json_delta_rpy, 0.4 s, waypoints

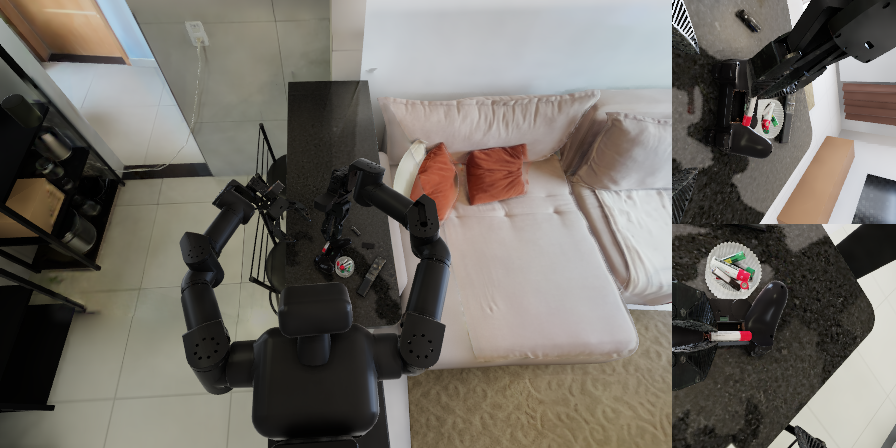R 442 -51 78, -47 22 -86, 59 79 -12, 9. L 463 32 81, -52 -71 -47, -83 54 10, 95. Camera -116 -37 1217, 48 -3 -88, -6 -100 0

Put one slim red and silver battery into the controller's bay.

{"right": {"position": {"x": -1.5, "y": 0.9, "z": -3.2}, "rotation": {"roll": -0.1, "pitch": 0.3, "yaw": 0.2}, "grip": 0.00}, "left": {"position": {"x": -0.3, "y": -0.4, "z": 0.6}, "rotation": {"roll": -0.1, "pitch": 0.0, "yaw": 0.0}}}
